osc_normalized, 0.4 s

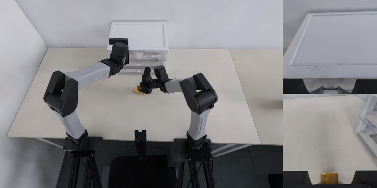R 337 -5 28, 17 88 -44, 98 -20 -1, 23. L 463 92 181, 90 -1 -43, -2 -100 -2, 26. Camera -166 -37 876, 48 3 -87, 1 -100 -2

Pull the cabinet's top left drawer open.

[-0.003, -0.030, 0.148, 0.000, 0.000, 0.000, 1.00, -0.076, 0.017, 0.000, 0.000, 0.000, 0.000, 1.00]
